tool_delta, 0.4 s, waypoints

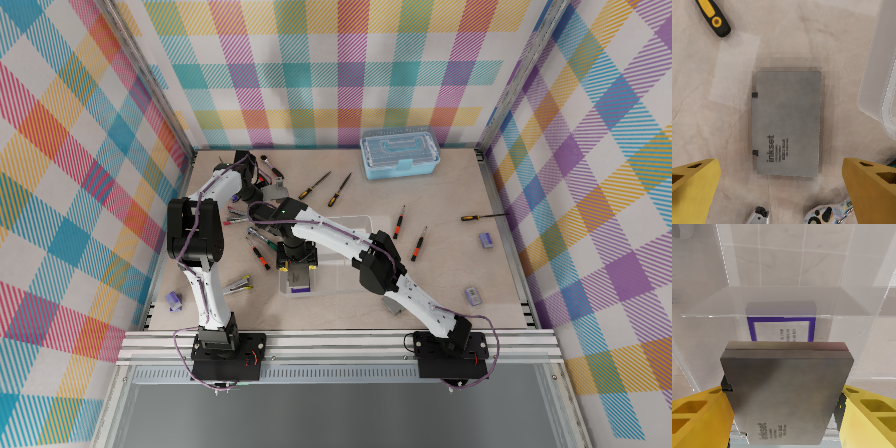R -115 874 373, 0 99 -15, 100 2 8, 60. L -224 885 582, 30 94 16, 27 7 -96, 80. Camera 950, 0 86 51, 100 1 0

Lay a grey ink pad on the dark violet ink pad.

R503498518497499500489 L482503546490495497499
